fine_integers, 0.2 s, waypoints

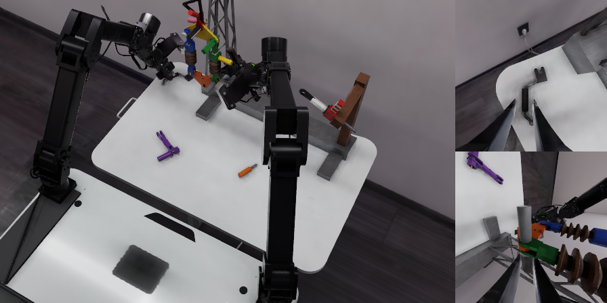R 445 74 209, 6 86 -50, 1 50 87, 18. L 524 306 30, 42 -26 -87, -51 -86 0, 28. Camera -399 -397 1233, 51 27 -82, 48 -88 0
44528,7422,20925,573,26768,15479,1776,52400,30595,3011,28053,-7749,7440,2839

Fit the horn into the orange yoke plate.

44416,7465,20940,623,26737,15357,0,52943,30435,1811,28094,-7663,7467,2948
